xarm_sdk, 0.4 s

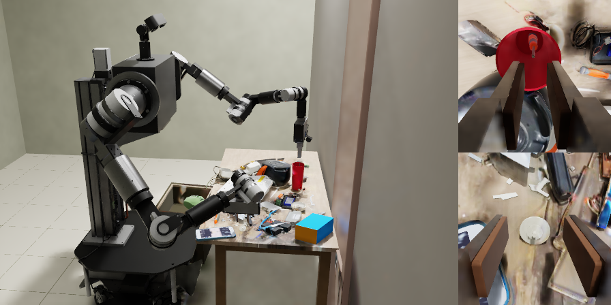R 409 -188 54, 1 53 -85, 100 -2 0, 35. L 639 246 176, 1 -3 -100, -17 -98 3, 13. Camera 529 -1771 913, -10 93 -34, 99 11 0
right.set_servo_cartesian([408.8, -188.2, 53.5, 179.8, -32.2, 88.9])
right.set_gripper_position(401)
left.set_servo_cartesian([639.0, 245.5, 176.2, 178.3, -1.1, -9.9])
left.set_gripper_position(152)

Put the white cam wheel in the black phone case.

right.set_servo_cartesian([408.9, -188.1, 53.6, 179.8, -32.2, 88.9])
right.set_gripper_position(409)
left.set_servo_cartesian([639.5, 245.5, 202.8, 178.2, -1.2, -9.9])
left.set_gripper_position(195)
